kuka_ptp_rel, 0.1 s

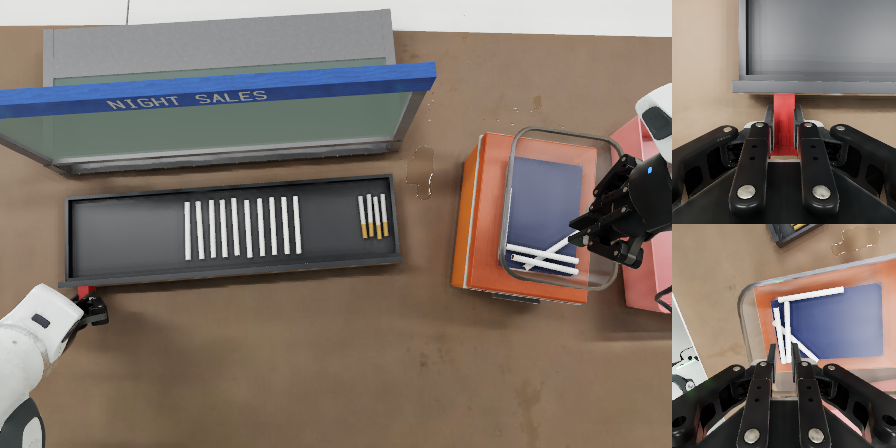R joints -1 3 6 -98 13 92 -66, 530 -292 269, -18 21 -96, 92 -30 -24, 18. L joints 0 -14 -6 -163 2 169 -10, 449 401 44, 34 3 -94, 9 -100 0, 18. Camera 446 18 877, 15 -2 -99, 0 -100 2

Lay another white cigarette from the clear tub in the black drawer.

R: PTP_REL {A1 -0.17, A2 -0.04, A3 -0.20, A4 -0.12, A5 0.07, A6 -0.08, A7 -0.75}
R: GRIP(18.5)
L: GRIP(0.0)
